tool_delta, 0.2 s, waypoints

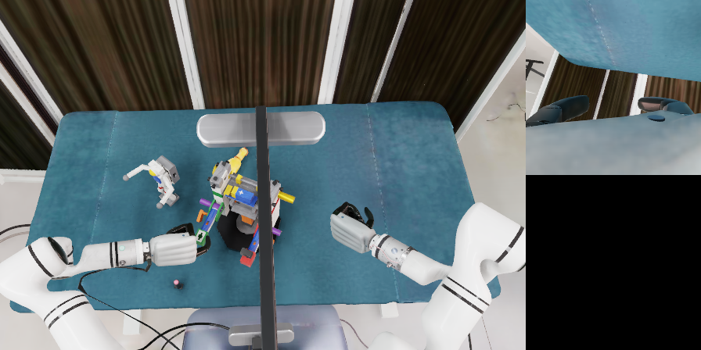R 224 980 452, 29 60 74, -95 24 19, 50, tips -12 92 128, -26 131 150, -24 69 86, -40 74 74, -55 78 62. L -192 1028 406, 19 68 70, 97 -2 -25, 78, tips -10 78 137, 2 145 151, 10 72 83, 28 75 80, 45 79 71. Camera 1238, -1 87 49, 100 1 0

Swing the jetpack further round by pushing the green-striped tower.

R499500500500500500505t500501498i500499500 L534492514513503486528t500492504i499510498
